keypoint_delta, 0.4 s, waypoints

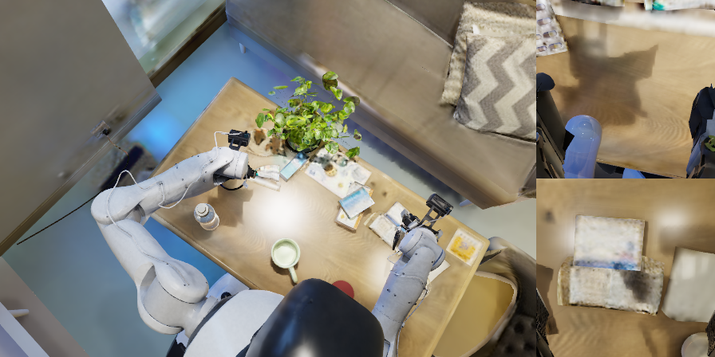R 493 1216 178, 35 83 44, 78 0 -63, 120. L -101 1222 356, 5 98 19, 97 -1 -23, 93. Camera 1377, 0 97 26, 100 0 0

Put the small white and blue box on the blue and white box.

R497555560493521474476519456 L393562544496502518480500466
